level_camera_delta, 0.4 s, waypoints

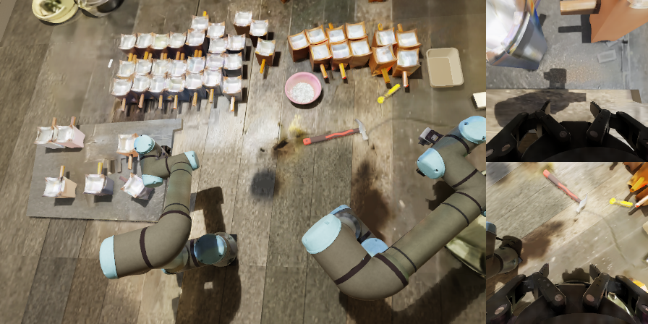R 503 1158 310, 0 100 0, 67 0 74, 88. L -549 1359 388, -5 100 0, 6 0 100, 87. Camera 1441, -14 95 28, 99 14 0

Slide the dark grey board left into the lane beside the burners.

R500500500 L501495501500500500501
